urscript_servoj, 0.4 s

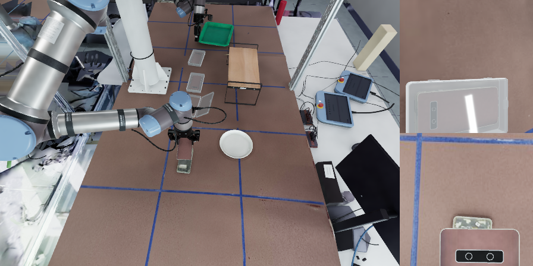R joints 61 -116 120 -65 131 -52, 319 -611 163, 1 6 -100, 100 3 1, 68. L joints -36 -84 -110 -149 -127 -72, 302 310 128, -6 -51 -86, -13 -85 51, 51. Camera 418 -1109 991, -3 56 -83, 100 7 1
servoj([1.0643, -2.0259, 2.1027, -1.1369, 2.2902, -0.9085]) # right
rq_move(56) # right
servoj([-0.6230, -1.4656, -1.9231, -2.6036, -2.2100, -1.2638]) # left
rq_move(107) # left

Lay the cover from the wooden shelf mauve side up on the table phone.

servoj([0.9699, -2.0216, 1.9338, -0.9615, 2.2000, -0.7686]) # right
rq_move(108) # right
servoj([-0.5998, -1.4070, -1.9435, -2.5239, -2.1738, -1.2069]) # left
rq_move(114) # left
